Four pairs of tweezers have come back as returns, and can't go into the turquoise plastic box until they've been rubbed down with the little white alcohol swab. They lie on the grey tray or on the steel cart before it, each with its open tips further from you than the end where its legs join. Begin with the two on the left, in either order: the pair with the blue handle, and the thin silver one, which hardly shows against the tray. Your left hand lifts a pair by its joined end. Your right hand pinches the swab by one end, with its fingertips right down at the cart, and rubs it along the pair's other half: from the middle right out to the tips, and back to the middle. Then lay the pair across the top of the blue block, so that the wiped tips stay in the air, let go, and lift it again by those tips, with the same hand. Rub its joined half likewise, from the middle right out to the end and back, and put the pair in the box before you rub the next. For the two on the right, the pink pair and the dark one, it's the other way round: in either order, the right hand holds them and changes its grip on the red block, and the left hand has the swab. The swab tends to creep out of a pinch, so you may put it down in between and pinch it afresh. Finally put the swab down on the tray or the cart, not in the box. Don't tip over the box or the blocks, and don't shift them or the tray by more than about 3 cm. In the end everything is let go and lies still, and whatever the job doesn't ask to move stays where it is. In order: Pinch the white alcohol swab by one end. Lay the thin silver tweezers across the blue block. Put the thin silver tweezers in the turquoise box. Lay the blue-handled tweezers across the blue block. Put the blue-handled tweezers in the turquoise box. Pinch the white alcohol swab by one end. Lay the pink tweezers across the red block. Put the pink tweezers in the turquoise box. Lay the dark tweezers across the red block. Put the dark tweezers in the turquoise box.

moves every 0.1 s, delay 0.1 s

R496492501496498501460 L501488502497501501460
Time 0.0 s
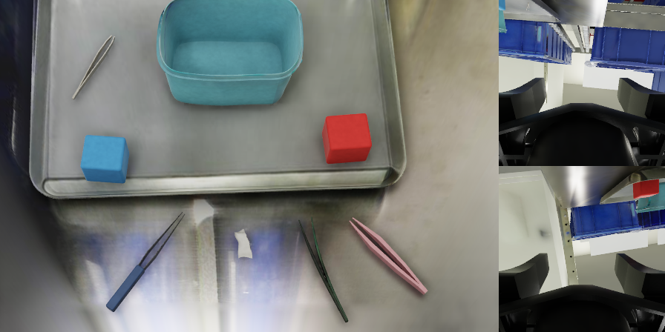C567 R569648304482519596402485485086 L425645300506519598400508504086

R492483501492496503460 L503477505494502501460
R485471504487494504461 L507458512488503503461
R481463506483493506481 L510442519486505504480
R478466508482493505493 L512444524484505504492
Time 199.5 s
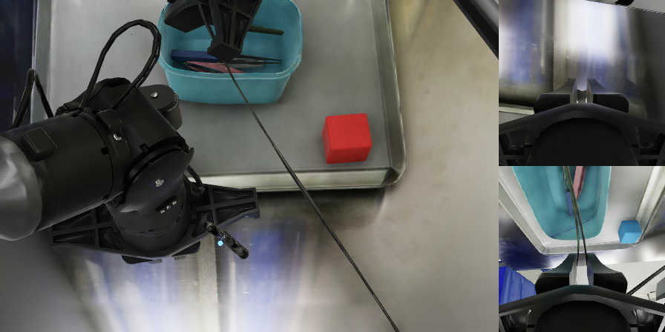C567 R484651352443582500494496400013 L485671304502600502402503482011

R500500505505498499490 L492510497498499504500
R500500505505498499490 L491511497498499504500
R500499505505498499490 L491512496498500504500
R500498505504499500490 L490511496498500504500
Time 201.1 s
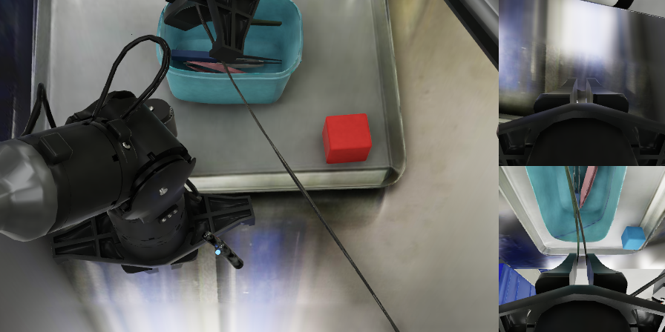C567 R484652353445583502499501400013 L484677304500600500402500479011

hold
hold
hold
hold
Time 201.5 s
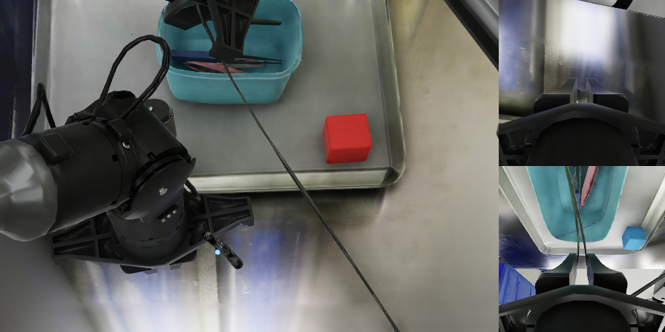C567 R484652353445583502498501400013 L484677303500600499402500479011

hold
R500510500499499498490 L500503500
R501519500498499496490 L500506499
R500529500497498494490 L500509499500501501500
R500537500496498493490 L501511500
R499535499496498495490 L502509501
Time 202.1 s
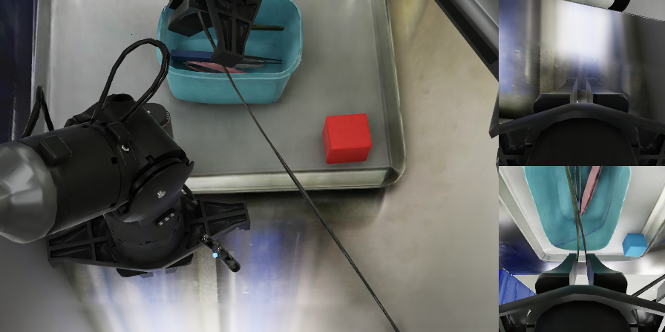C567 R485657354448585500499500400013 L483677303498600499402498479011

R498530499498498497490 L502507501
R498523499 L502505501
R498521499 L502505501
R498515498 L503504501
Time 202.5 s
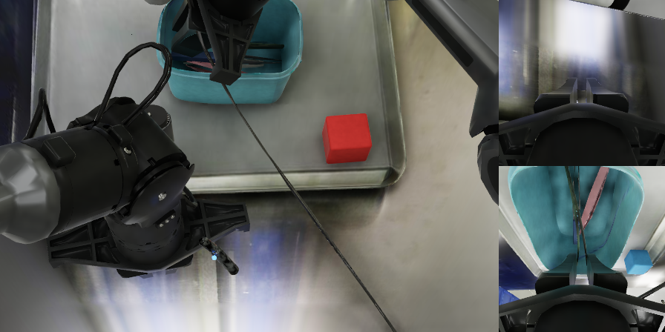C567 R485666354451587499500498400013 L483679303498600499402498479011

R498510497 L502503501
R498506496498499500514 L502502500500500499521
R498504496498499500511 L501501500500500500521
R498504496498499500508 L501501500500500500513
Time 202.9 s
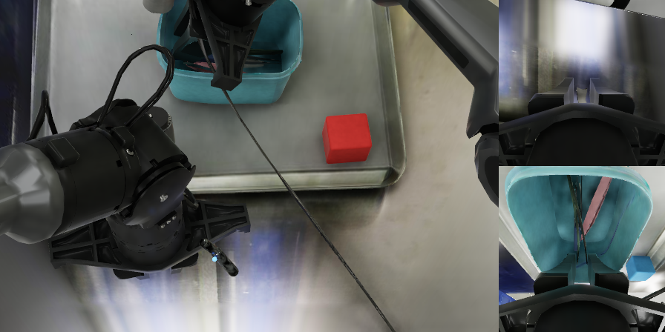C567 R485668354451587499500499400019 L483679303498600499402498479024

R498504496 L500500499
R498504496
R499503497
R500501498
